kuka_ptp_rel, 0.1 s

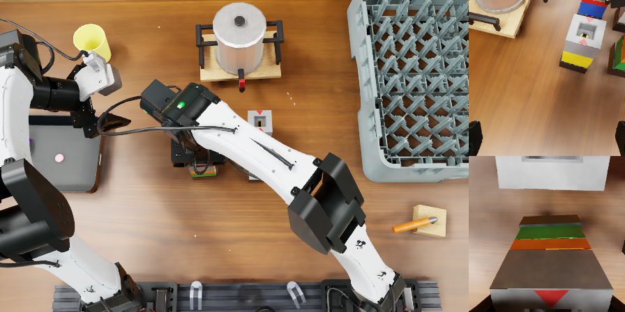R joints 51 130 118 -77 0 49, 279 96 108, 0 1 -100, 2 -100 -1, 52. L joints 20 110 94 -74 44 92, 379 257 182, 22 -67 -71, -95 -31 0, 92. Camera 33 24 898, 30 0 -95, -1 -100 -1

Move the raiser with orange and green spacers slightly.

R: PTP_REL {A1 -0.01, A2 0.00, A3 -0.07, A4 0.01, A5 -0.02, A6 -0.02}
R: GRIP(41.6)
L: GRIP(92.1)
